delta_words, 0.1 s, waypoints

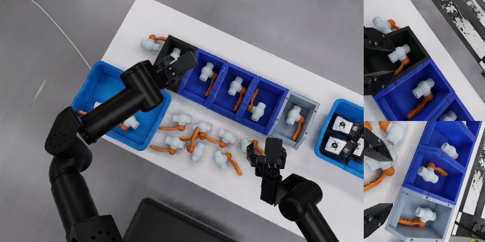R 294 1324 166, 12 79 59, 99 -9 -8, 84. L -24 1286 447, 23 84 49, 52 32 -79, 43. Camera 1410, 0 98 19, 100 0 0

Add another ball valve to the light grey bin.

R left 62 near 13 tipnear 1 ccw 6 tipright 1 open 1 L right 13 down 1 near 29 tipnear 4 ccw 14 tipright 9 open 1
